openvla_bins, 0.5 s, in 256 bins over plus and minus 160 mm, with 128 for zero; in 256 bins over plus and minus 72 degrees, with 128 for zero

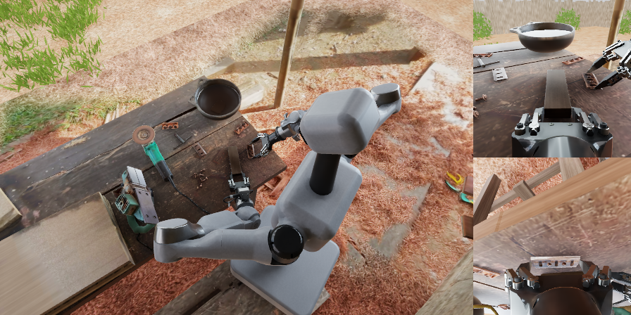R 74 -32 1435, -72 43 54, 11 85 -52, 83. L 0 75 1371, -14 -57 81, 99 -13 9, 46. Camera 1228, 1 -51 -86

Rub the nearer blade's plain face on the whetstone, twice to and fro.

128 131 132 128 128 128 209 128 128 128 128 128 128 2
